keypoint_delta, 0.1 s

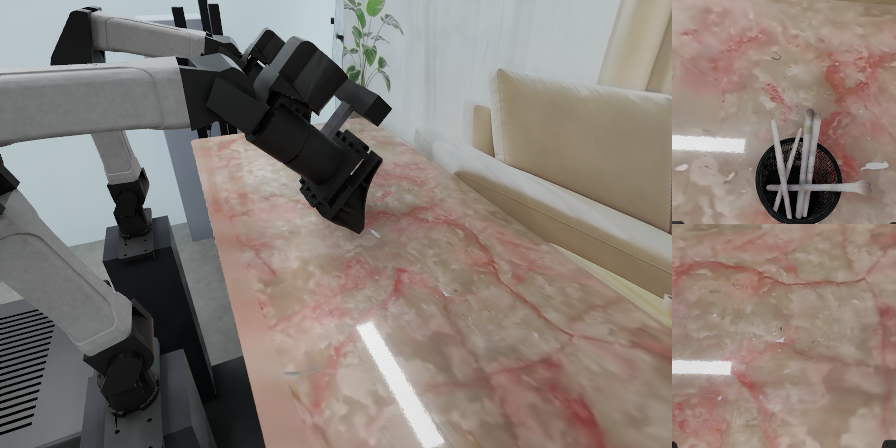R 22 302 452, 68 68 29, 39 0 -92, 31. L -71 342 831, 69 68 24, 39 -8 -92, 31. Camera 530, 0 56 83, 100 0 0

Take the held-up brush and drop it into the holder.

R500500500502500496498500504 L491498497500502494496503502
